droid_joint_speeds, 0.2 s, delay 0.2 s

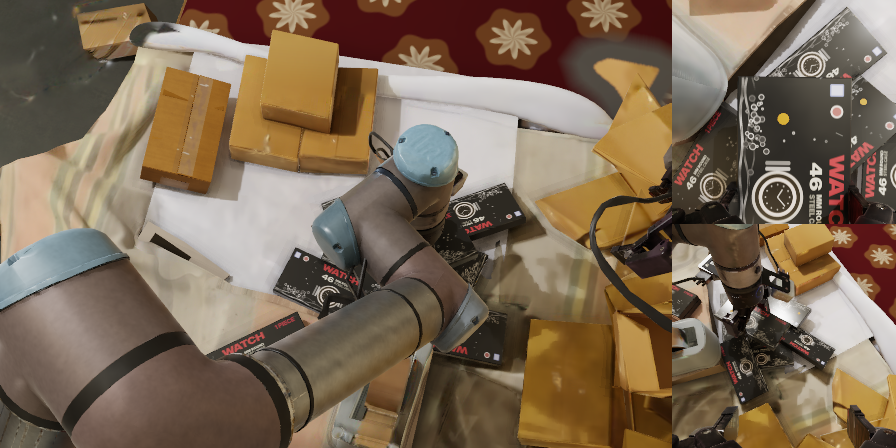R joints 51 -90 99 -95 -68 81, 510 -355 403, 19 33 -93, 87 -50 0, 87. L joints 47 -56 95 -129 -93 17, 547 -113 129, -4 -4 -100, 86 50 -6, 81. Camera 119 -44 1271, 38 4 -92, 11 -99 0

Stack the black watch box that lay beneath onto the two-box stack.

[0.00, 0.00, 0.00, 0.00, 0.00, 0.00, 0.00, 0.19, -0.42, 0.25, 0.19, 0.05, 0.13, 0.53]
